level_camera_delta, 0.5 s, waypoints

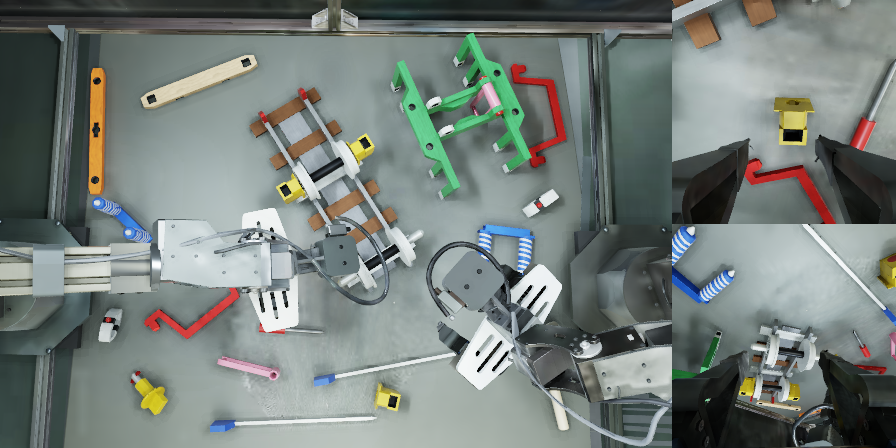R 169 692 -18, -32 91 26, -66 -2 -75, 67. L -85 771 26, 0 100 0, 21 0 -98, 43. Camera 845, 1 99 13, 100 -1 0

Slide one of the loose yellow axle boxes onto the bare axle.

R500500500 L496535491500502501501
